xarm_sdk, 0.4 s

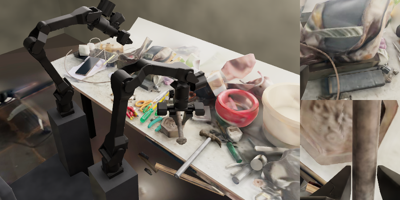R 317 -234 87, 0 0 -100, 81 -59 0, 18. L 354 220 282, 76 0 -65, 0 -100 0, 86. Camera -316 -891 872, 48 65 -59, 81 -59 0
right.set_servo_cartesian([317.5, -234.3, 86.9, -179.9, 0.1, 53.8])
right.set_gripper_position(179)
left.set_servo_cartesian([354.3, 220.3, 282.0, -179.9, -49.7, 0.1])
left.set_gripper_position(850)

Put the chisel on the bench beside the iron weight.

right.set_servo_cartesian([380.4, -234.7, 77.5, -180.2, -2.0, 45.9])
right.set_gripper_position(0)
left.set_servo_cartesian([354.3, 220.3, 282.1, -179.9, -49.7, 0.1])
